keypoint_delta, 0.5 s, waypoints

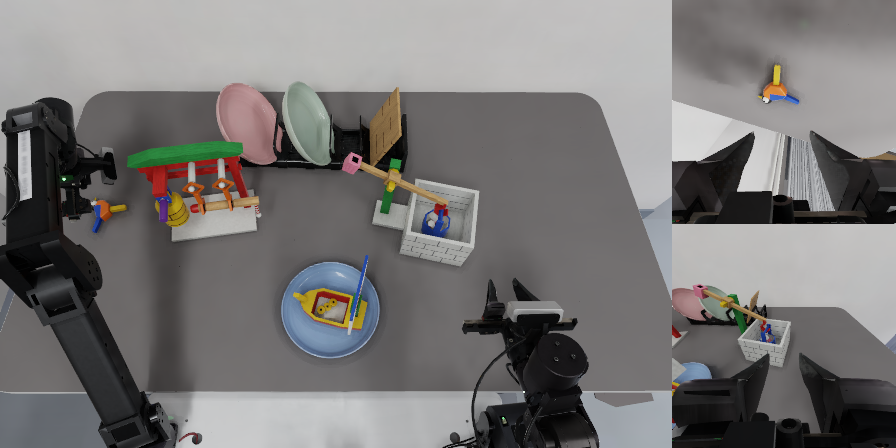R 289 691 232, -2 34 94, 100 1 2, 39. L -524 761 441, -33 94 1, 31 12 -94, 71. Camera 880, 1 89 45, 100 -1 0

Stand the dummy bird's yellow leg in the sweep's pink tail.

R500500500495501500504501500 L504566538510494477529516493
